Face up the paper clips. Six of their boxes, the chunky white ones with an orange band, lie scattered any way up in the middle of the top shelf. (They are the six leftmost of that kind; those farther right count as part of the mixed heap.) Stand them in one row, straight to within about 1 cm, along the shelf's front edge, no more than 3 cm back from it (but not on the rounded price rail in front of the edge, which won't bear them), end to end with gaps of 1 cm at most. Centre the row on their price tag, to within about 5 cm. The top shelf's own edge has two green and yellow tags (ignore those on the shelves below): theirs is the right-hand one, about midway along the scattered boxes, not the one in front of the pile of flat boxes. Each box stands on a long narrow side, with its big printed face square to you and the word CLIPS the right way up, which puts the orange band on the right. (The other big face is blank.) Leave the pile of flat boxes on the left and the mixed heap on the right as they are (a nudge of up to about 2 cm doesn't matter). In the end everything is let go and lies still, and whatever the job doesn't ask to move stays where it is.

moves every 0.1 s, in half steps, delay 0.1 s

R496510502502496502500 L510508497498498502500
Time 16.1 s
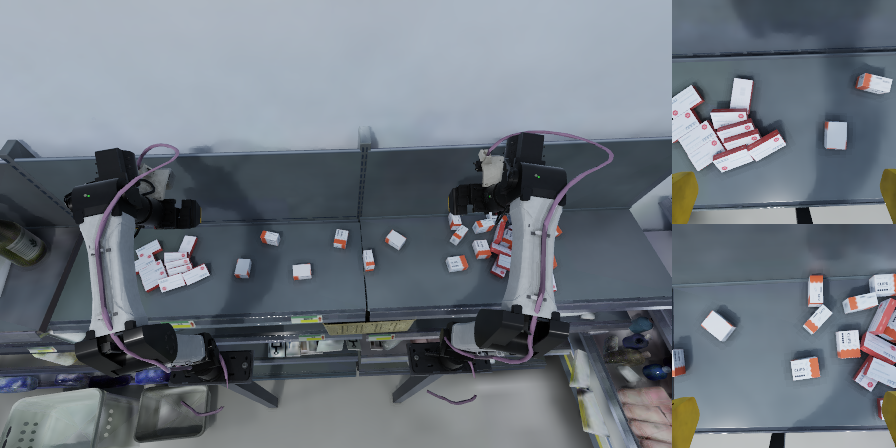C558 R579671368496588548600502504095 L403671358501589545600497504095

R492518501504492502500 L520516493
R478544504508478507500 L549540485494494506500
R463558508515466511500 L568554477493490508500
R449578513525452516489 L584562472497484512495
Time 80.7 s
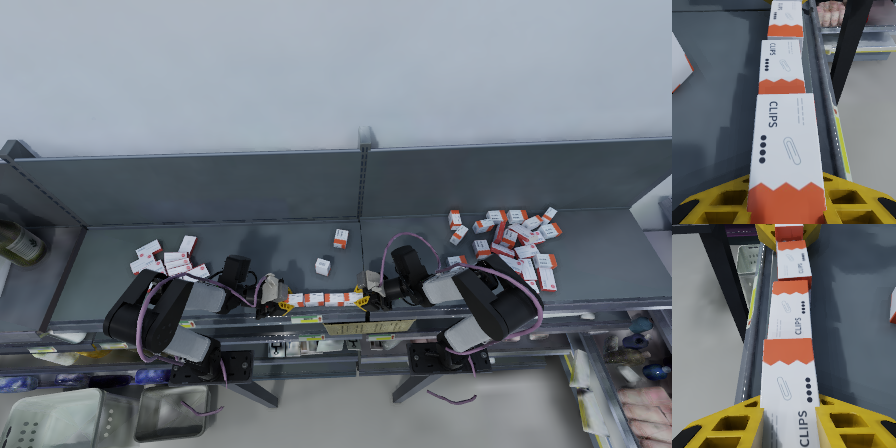C558 R509737333412546493493502600019 L466740332587549503505497400019

R502504504
hold
hold
hold
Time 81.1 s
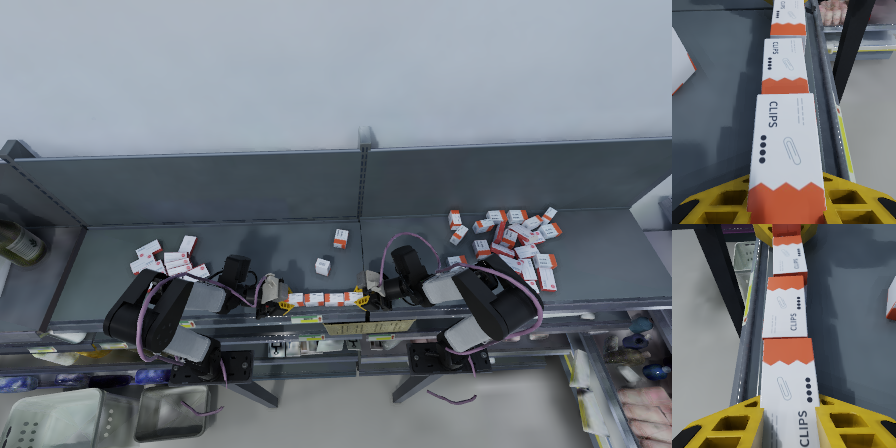C558 R509737334412547494494501600019 L466740332587550504506498400019

hold
hold
R502500502500500500539 L500500498498500500538
R502500500500500500539 L500500500498500500538
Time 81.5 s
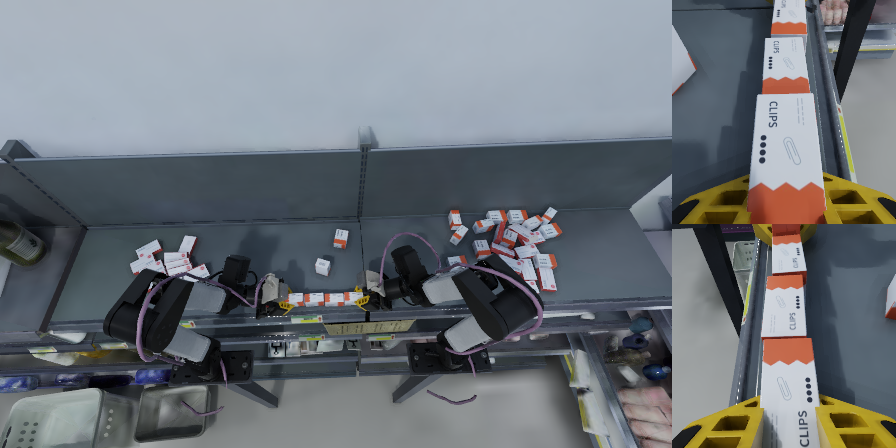C558 R509737334412547494494501600026 L466740332587550504506498400026

R500500500500500500530 L500500500498500500530
hold
R504482498 L494480500
R508464501 L490460499
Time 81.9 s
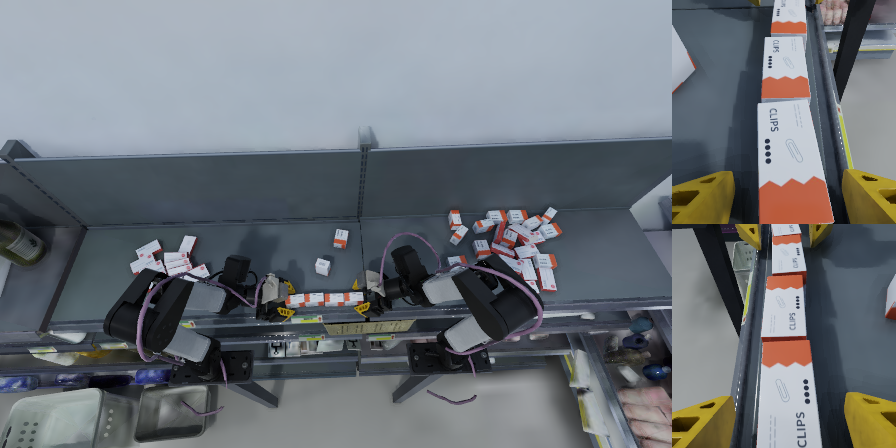C558 R509737334412548494494502600056 L466740332587550503506497400056

R514438501 L486430501
R518418507 L484412503498500500500
R516436525496502500500 L492430503474490502500
R516460535492504497500 L500456498448482504500
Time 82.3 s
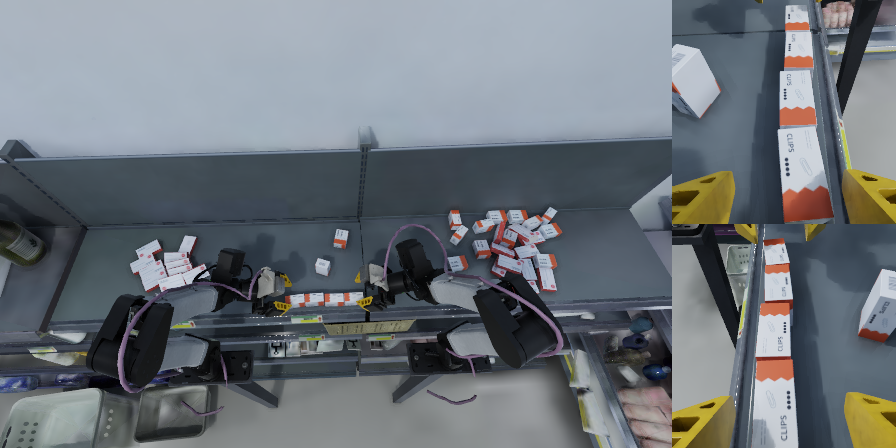C558 R511726337411546499497495600056 L465728335587550507508501400056

R513492569488508497500 L514478503413466508500
R509502599490512499500 L523484518393450511500
R505500631494516502516 L528482530381436516500
R502492644500518504515 L528482536374426522500
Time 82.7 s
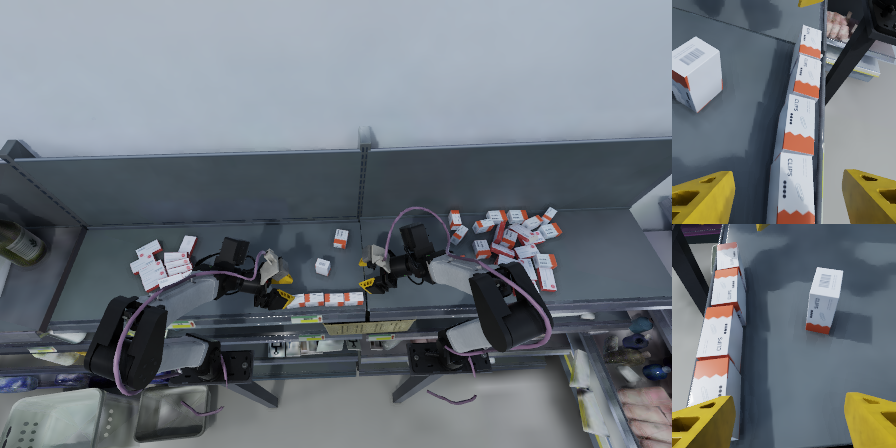C558 R513727353414550504506503600064 L468725337584554499526460412056

R500486644504516506519 L527482540372418525500
R501488640506516506511 L527482540372414527500
R495496610502514506508 L526484538374408532500
R488502583500512504500 L526486536375406534500
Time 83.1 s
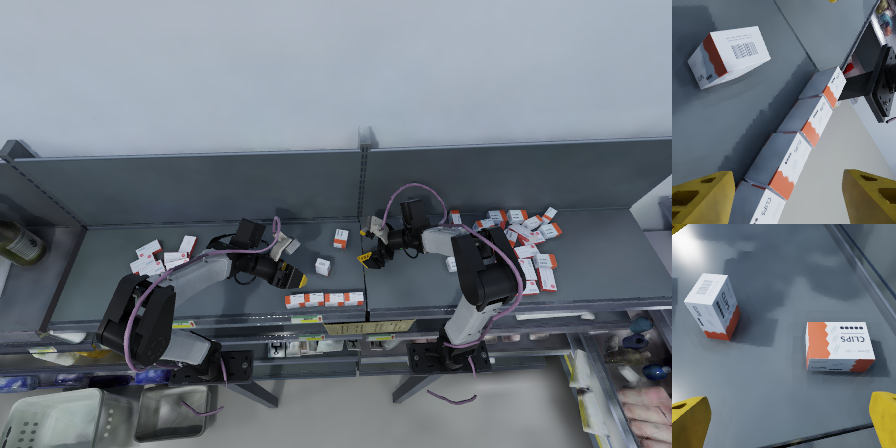C558 R513728377414549513516501599083 L475721345577563494560424473056

R483506547500508504500 L526486536377402538500
R480508531 L524486536379400540500
R483506519 L522486536385396542500
R483504513 L520486531387394546500
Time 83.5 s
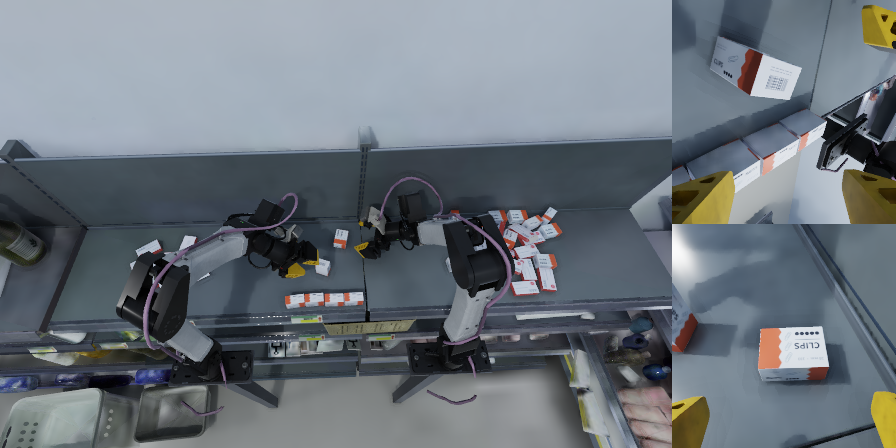C558 R512730381414548516519501598084 L481718351571570490569436535056

R487498509 L518486527392394549500
R491496507 L516488527398394549500
R494496506 L507500517415408544500
R494498506 L499512508431424539500
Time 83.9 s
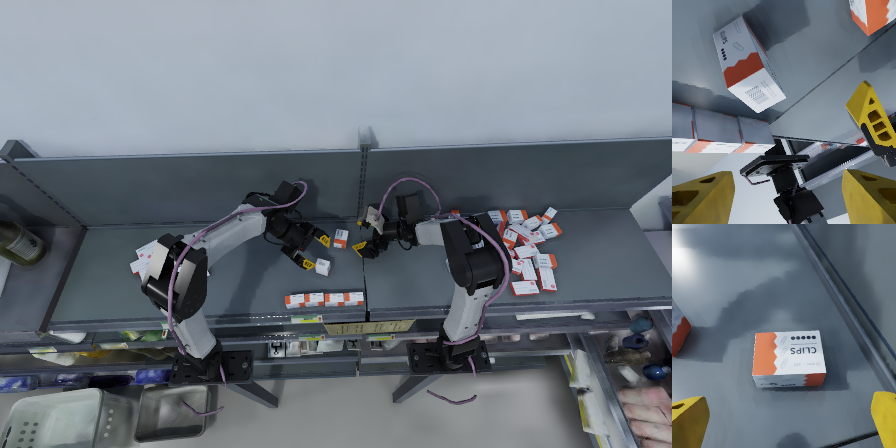C558 R511730381413547516519501598084 L488715359561578487544480587056

R494498504 L488526497452448531500
R494498504 L486532495468468522500
R494498504 L486524495483482515500
R494498504 L488520495489490509500
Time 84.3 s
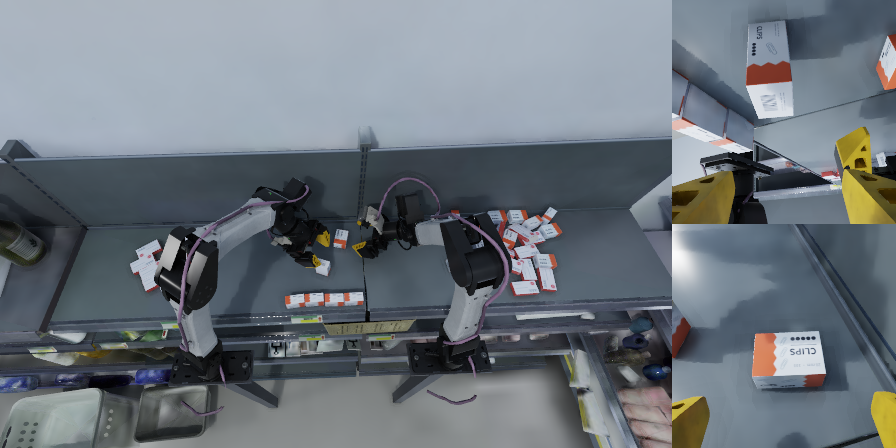C558 R511730381413547516519501598084 L488719359557581485531496595056

R496498504 L490514495493494508500
R496498504 L490514493493496508500
R496498504 L490512493493498508500
R496498504 L490512493495498508500
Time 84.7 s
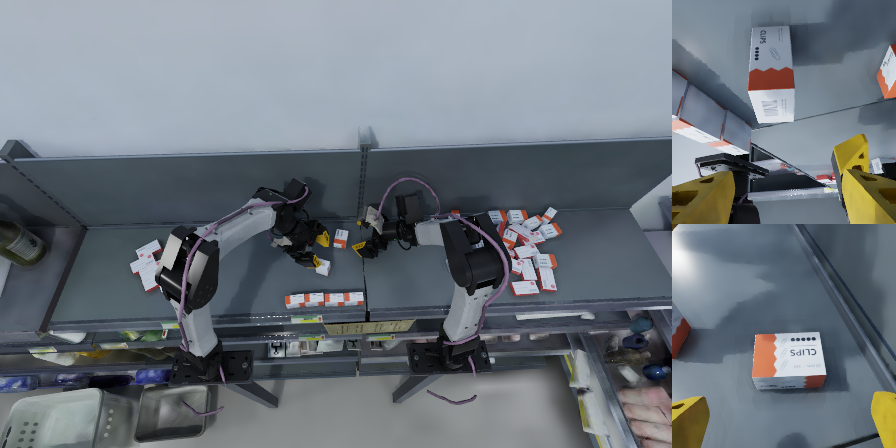C558 R511730381413547516519501598084 L488719359557581485529497596056

R496498504 L490512493495498508500
R496498504 L490510493496498506500
R496498504 L490510493496498506500
R498498504 L491510491494498506500
L491508491496498506500
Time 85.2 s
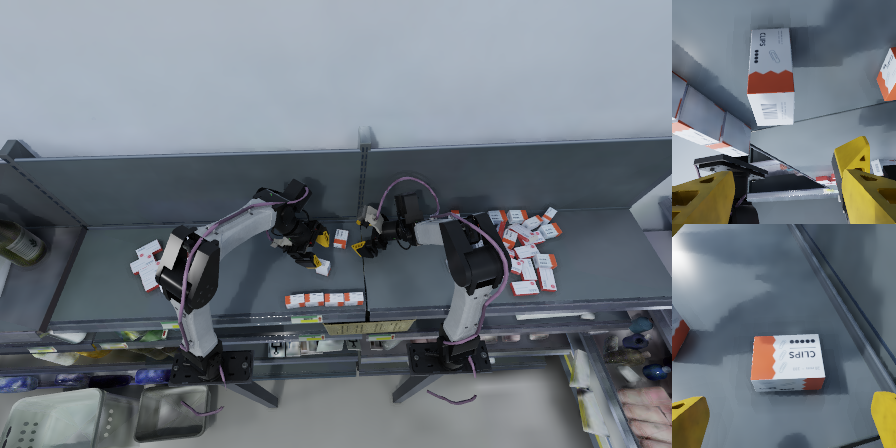C558 R510730382413547516519501598084 L488719359557581486529497596056

L491508491496498506500
L491508491496498506500
L490506493496500506500
L490504493496500506500
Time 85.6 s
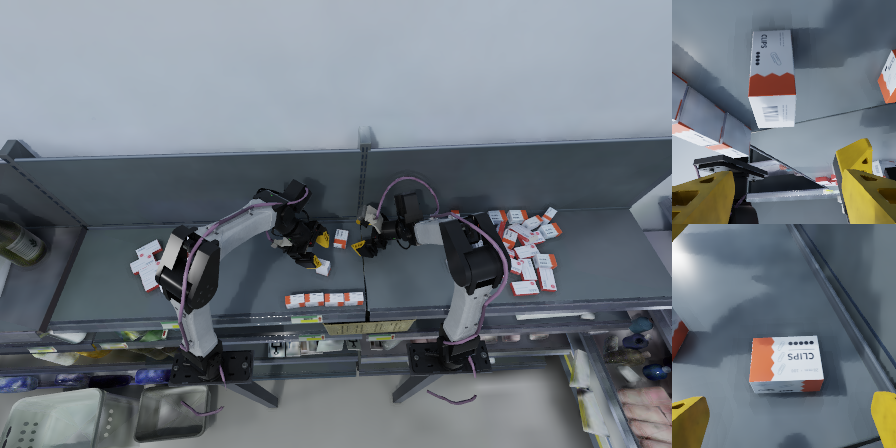C558 R510730382413547516519501598084 L487720359556581485529497596056

L490504493496500506500
L490504493496500506500
L490504493496500506500
L490504493496500506500
L492504495496500506500
L496502498
hold
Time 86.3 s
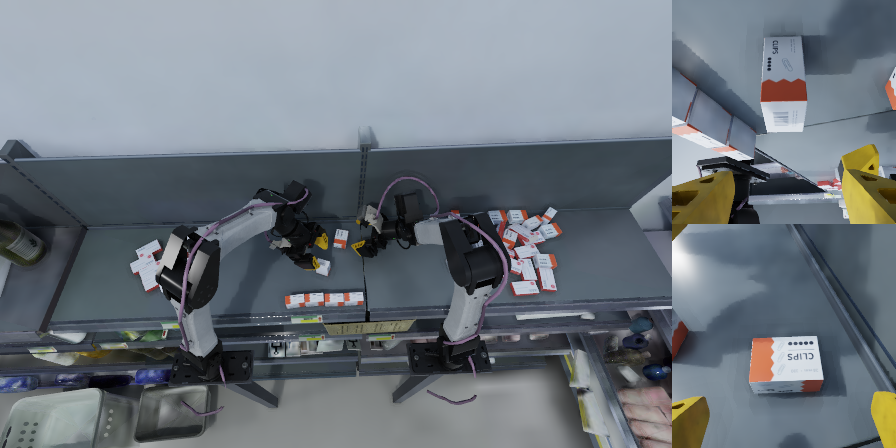C558 R510730382413547516519501598084 L486721358554582483529500596056

L500496504
L502494504
L502494504
L504494506
L504494506
L500522502
L498550500500500500500
